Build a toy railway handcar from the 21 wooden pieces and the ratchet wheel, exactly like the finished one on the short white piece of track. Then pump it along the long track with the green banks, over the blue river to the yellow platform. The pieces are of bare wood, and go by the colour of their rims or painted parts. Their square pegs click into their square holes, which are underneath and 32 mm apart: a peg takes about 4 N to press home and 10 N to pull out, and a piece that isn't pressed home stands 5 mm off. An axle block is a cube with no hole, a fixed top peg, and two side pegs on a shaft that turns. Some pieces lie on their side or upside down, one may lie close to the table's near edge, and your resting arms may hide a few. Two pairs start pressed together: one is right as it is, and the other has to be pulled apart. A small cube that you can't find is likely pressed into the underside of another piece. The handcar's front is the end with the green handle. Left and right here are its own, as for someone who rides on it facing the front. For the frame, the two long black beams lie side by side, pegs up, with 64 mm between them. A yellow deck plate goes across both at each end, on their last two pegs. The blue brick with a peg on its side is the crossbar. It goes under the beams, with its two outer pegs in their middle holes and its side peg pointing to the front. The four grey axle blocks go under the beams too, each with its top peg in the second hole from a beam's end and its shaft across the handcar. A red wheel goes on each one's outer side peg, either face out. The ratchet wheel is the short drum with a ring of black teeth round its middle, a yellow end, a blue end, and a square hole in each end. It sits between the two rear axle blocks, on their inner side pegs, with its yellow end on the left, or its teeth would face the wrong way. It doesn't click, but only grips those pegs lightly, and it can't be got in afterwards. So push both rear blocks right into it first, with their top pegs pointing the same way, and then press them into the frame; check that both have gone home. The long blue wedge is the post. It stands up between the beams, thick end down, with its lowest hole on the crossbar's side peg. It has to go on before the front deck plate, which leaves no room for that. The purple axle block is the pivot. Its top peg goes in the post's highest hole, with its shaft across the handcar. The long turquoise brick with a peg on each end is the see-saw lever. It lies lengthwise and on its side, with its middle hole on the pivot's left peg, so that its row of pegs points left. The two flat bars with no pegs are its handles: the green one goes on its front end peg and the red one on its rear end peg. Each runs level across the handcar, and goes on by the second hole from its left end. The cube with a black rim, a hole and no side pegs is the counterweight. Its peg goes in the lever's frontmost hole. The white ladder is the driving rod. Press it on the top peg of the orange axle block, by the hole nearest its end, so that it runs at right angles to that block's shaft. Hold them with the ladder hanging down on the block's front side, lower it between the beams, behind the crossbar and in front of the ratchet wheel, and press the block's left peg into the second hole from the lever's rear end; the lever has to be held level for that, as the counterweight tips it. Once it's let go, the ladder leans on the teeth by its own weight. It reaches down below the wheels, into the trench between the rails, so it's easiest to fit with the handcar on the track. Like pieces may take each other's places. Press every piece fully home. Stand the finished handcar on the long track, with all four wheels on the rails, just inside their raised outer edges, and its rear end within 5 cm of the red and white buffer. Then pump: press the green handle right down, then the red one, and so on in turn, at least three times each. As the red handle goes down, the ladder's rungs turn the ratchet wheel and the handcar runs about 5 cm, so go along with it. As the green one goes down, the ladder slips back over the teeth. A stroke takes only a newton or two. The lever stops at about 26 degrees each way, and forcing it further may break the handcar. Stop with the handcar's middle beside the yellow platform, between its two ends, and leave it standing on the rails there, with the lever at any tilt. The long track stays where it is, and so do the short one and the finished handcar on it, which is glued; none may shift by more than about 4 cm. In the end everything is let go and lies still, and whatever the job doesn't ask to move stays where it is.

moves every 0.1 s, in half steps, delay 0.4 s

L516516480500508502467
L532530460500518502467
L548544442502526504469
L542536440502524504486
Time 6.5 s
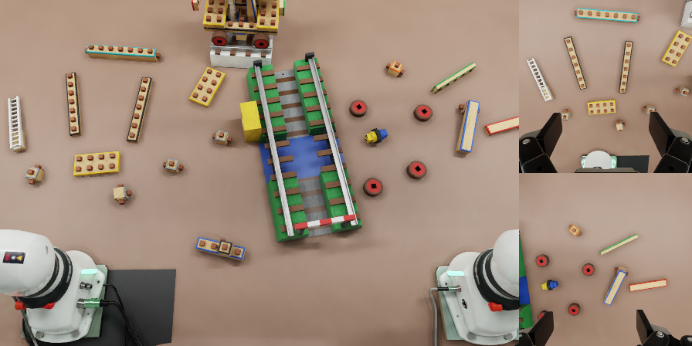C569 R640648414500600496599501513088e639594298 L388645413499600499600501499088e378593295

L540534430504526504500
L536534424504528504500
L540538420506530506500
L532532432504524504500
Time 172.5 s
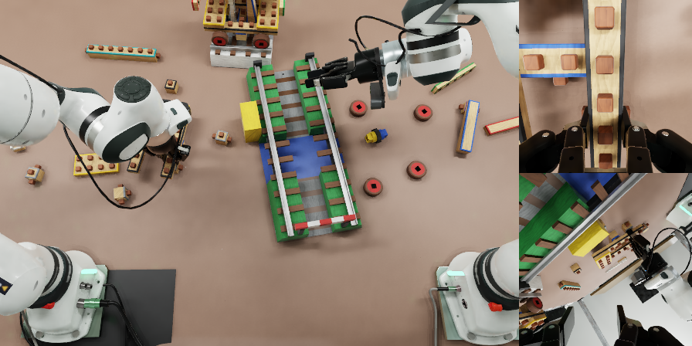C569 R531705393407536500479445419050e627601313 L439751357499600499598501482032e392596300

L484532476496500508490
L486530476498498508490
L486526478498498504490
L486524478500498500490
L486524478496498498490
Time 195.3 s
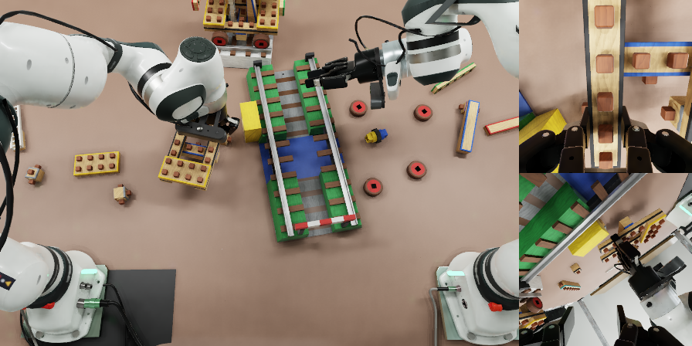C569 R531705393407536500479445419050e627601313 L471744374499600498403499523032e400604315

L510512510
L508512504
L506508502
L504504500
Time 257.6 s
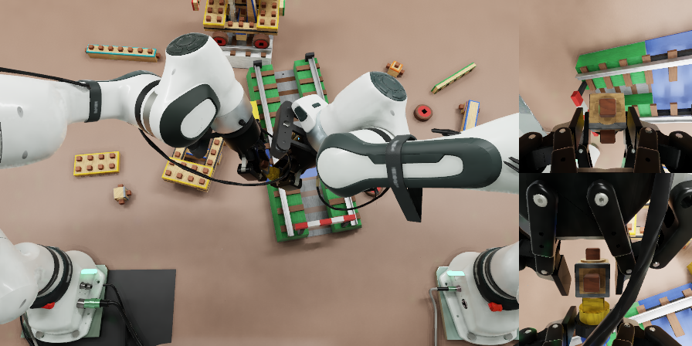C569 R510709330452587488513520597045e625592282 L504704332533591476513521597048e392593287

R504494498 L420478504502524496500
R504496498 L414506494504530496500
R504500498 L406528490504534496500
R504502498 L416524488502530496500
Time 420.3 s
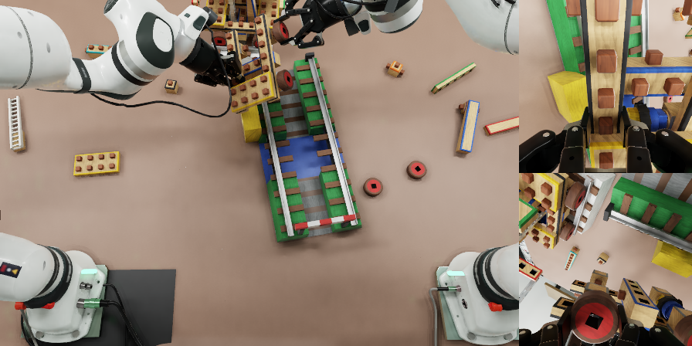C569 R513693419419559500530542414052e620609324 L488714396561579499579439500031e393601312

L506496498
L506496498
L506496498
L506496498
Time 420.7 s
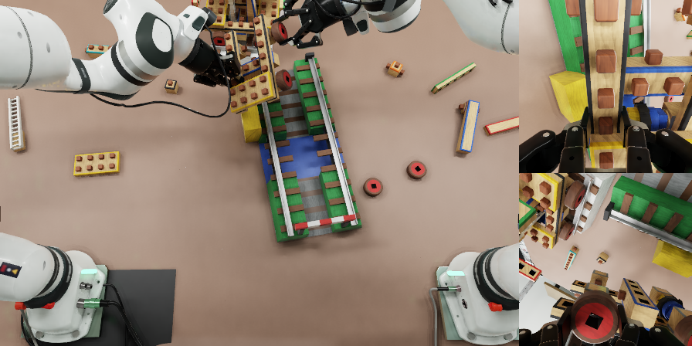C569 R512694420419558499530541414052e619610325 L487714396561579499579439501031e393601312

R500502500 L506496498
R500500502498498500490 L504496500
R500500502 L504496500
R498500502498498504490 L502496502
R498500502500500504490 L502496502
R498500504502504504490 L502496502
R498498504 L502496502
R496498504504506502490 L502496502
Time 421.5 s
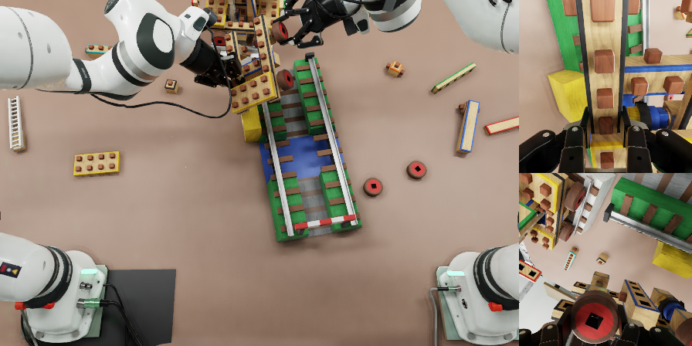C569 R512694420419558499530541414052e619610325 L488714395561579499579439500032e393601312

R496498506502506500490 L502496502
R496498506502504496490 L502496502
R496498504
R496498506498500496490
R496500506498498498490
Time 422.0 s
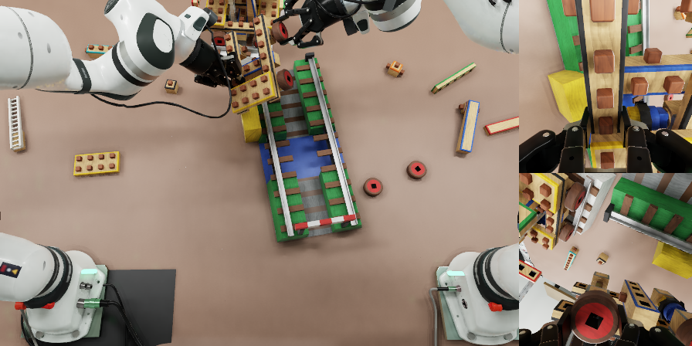C569 R512694420419558499530541414052e619610325 L488714395561579499579439500032e393601312

R496500504496496502490
R494504504498498504490
R494506502498500506490
R492506502500502506490
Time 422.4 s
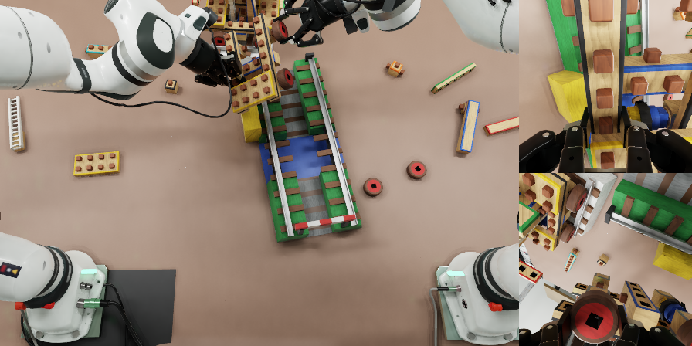C569 R512694421420559500531541414052e619610325 L488713395561579499579439500032e393601312

R492504500502504506490
R492504500502504504490
R492504500
R492504500
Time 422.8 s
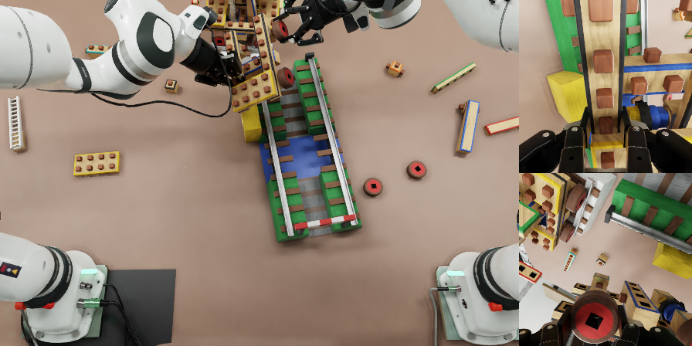C569 R512694421419559498531540414052e619611326 L488713396561579499579439500032e393601312

R492504500
R492504500
R492504500
R492504500
R492504500
R492504500
R492504500
R492504500
R492504500
R492504500
R492504500
R492504500
R492504500
R492504500
R492504500
R492504500
R492504500
R494502500
R496500500
R498498500
R500496500
R502496500506500502490
R504496500510496504490
R504496500516492504490
R504496500520488504490
R504496500520488504490
R506496500520488504490
R506496500516492504490
R506496500510496504490
R506496500506498504490
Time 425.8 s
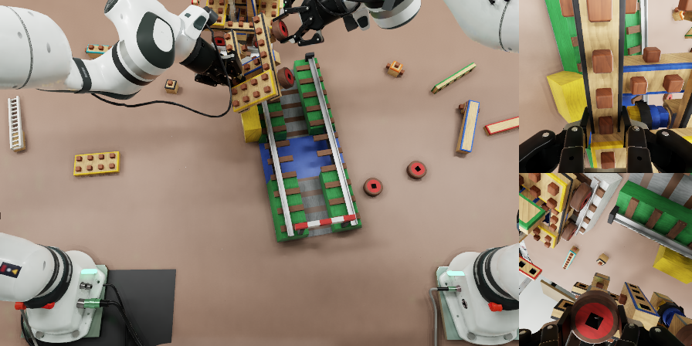C569 R512694421419559498534545418052e619611326 L488713396561579499579439500032e393601312

R506496500506500504490
R506496500506500504490
R506496500
R504496500
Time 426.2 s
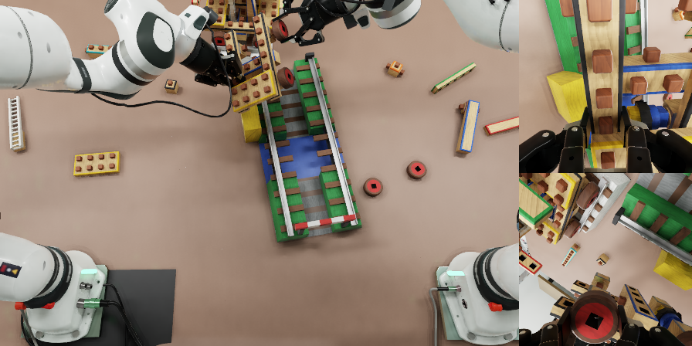C569 R512694421419559499538549421052e619611326 L488713396561579499579439500032e393601312

R504498500
R504498500
R502498498
R502496496 L496502502
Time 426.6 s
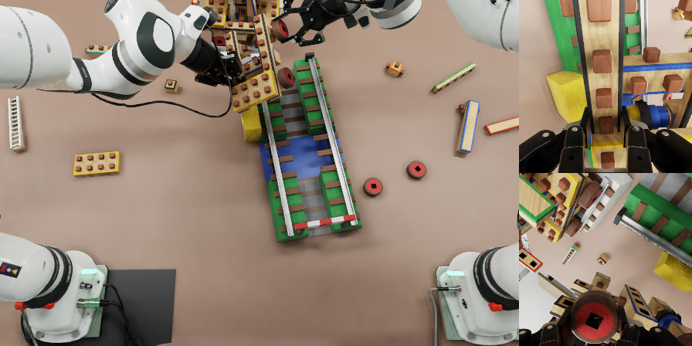C569 R512694421419558499538551423052e620611326 L489713395562579499579438500032e393601312

R502496496 L496502502
R502496496 L496500502
R502496496 L496500502
R502496496 L496500502
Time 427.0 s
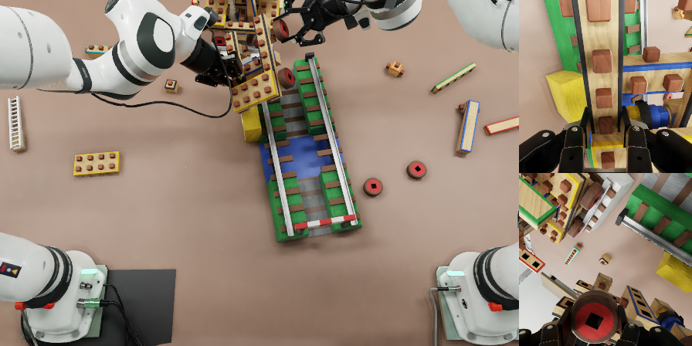C569 R513694422418558500537552423052e620611326 L489713395561579499579438500032e393600312

R502496496 L496502502
R502498496 L496502502
L496504502
L496504502
L496504504
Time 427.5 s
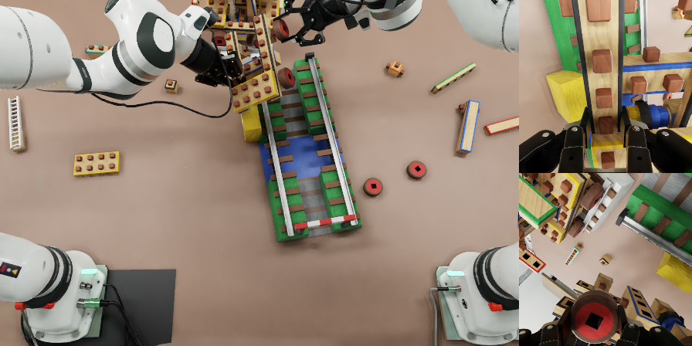C569 R513694422418558500536552423052e620610326 L489713395562579499579438500032e393600312

L496504504
L496504504
L496502504
L496502504
L496502504
L496502504
R502496498498496500490 L496502504
R504492498498492498490 L496502504
R504492498498490498490 L496502504
R506490504500492496490 L496502504
R506492510500492496490 L498502502
R506492512502494496490
R504494514502494496490
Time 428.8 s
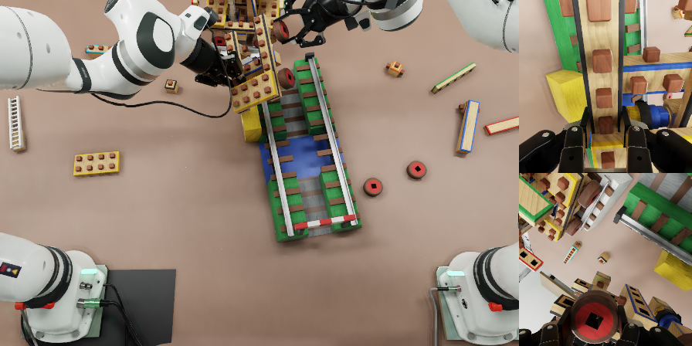C569 R513694420418557499537551423052e620610325 L489713395562579499579438500032e393600312

R504498514502496496490
R504498514502496496490
R504498514
R502498514
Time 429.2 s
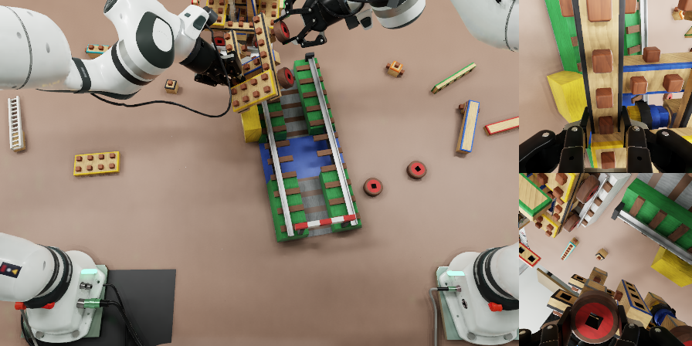C569 R513693419418557496539551423052e620610325 L488713395561579499579439500032e393600312

R500500512
R498504508
R496506506
R494508504
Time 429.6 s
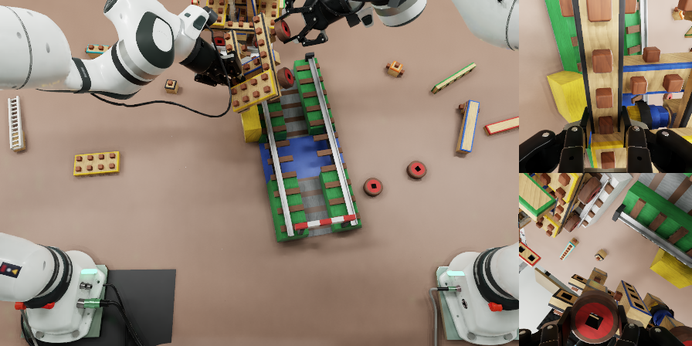C569 R514692420419558496541552425052e621610325 L488713395561579499579439500032e393600312

R494508504
R496506504
R496502502
hold
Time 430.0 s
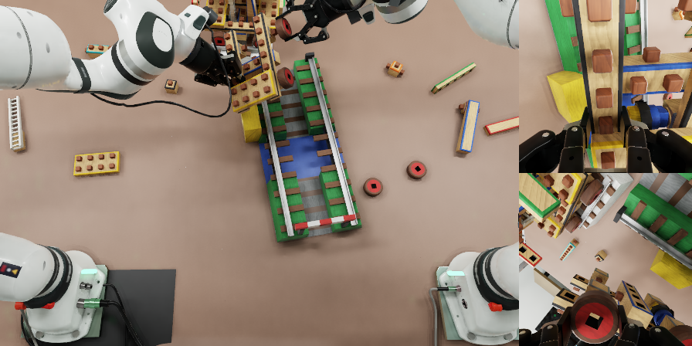C569 R514692421419559496542551425052e621610325 L488713395561579499579439500032e393600312

R498496498
R498496496
R498498496
hold
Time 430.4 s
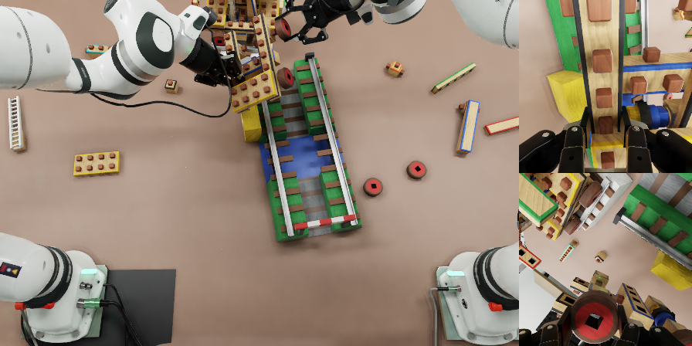C569 R514693421419559495541551425052e620611327 L488713395561579499579439500032e393600312

hold
hold
hold
hold
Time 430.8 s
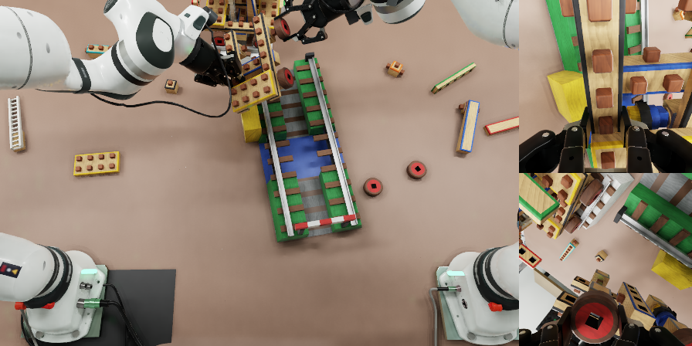C569 R513693421419558495541551425052e620611327 L488713395561579499579439500032e393600312

hold
hold
R500502500
R500502502
R498504502
R496504502
R496506502
R494506502
R494506502
R496506504
R496506504
R496506504
R496506504
R496506504
R496504504
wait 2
R498496502
R500496502
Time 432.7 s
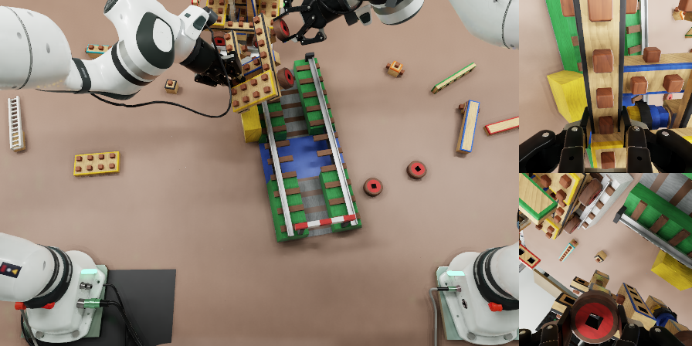C569 R513694421419559495541551425052e620611327 L488713395561579499579439500032e393600312

hold
hold
hold
hold
R500500500506494500490
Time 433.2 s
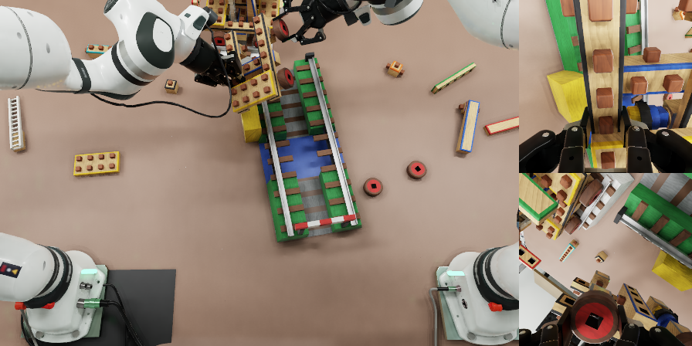C569 R513693421419559496541551425052e620611327 L488713395561579499579439500032e393600312

R502502500512490500490
R502502498518486502490
R502502498522482502490
R500502498518486502490
R502502498512490502490
R500502498508494502490
R500502498506494502490
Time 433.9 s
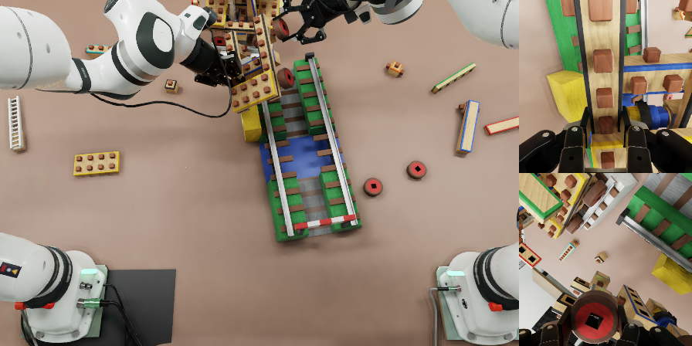C569 R513693422420559496544554428052e620612327 L488713395561579499579439500032e393600312

R500502498506496502490
R500502498506496502490
R500502500
R500502500
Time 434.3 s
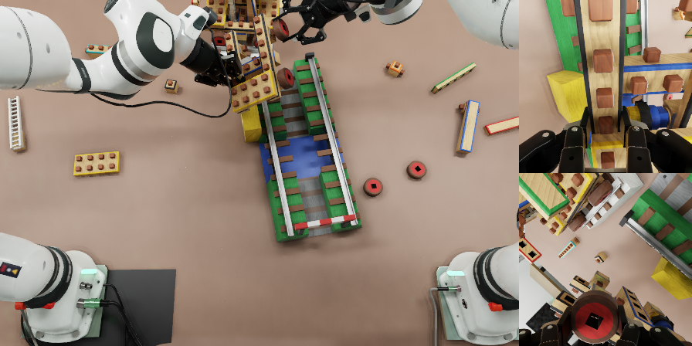C569 R513694422420559495546557432052e620612327 L488713395561579499579439500032e393600312

hold
R498500500
hold
R498500500
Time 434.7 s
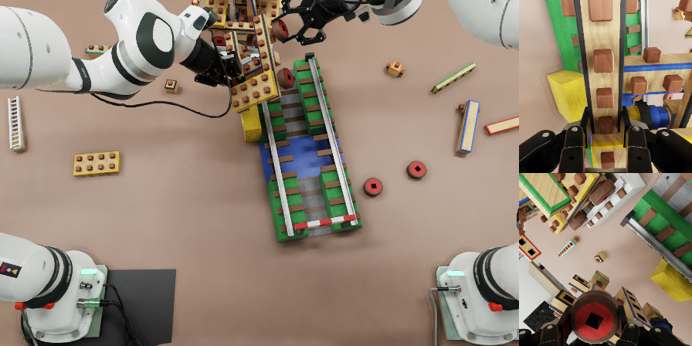C569 R512694421420559495547559434052e620612327 L488713395561579499579439500032e393600312

R496502498
R496502498
R494504498
R494504498
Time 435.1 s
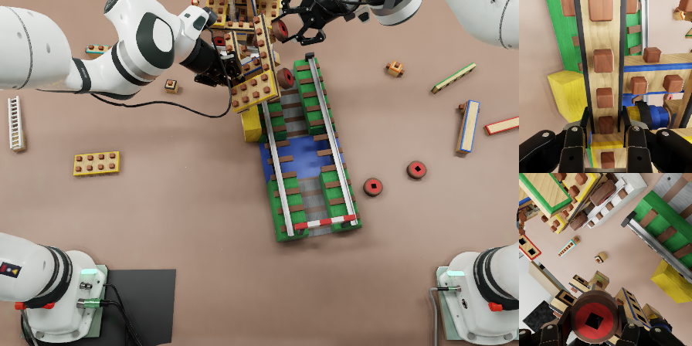C569 R512694421420559496547559435052e620612327 L488713395561579499579439500032e393600312

R494504498
R492504498
R492504498
R492504498
R492502498
R494502498
R494502498
R494502498
R494502498 L502496500
R494502498 L502496500
R494500498 L504496500
R494500498 L504496500
R496500498 L504496500
R496500498 L504496500
R496500498 L504496500
